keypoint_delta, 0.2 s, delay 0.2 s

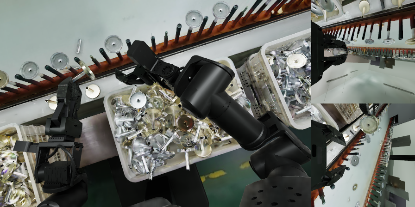R -122 633 231, -68 58 45, 55 -1 84, 81. L -249 535 130, 0 21 98, -15 -97 21, 13. Camera 827, -1 99 12, 100 1 0

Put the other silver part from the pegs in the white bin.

R484493518499497514519498511 L500500500502513497498488503
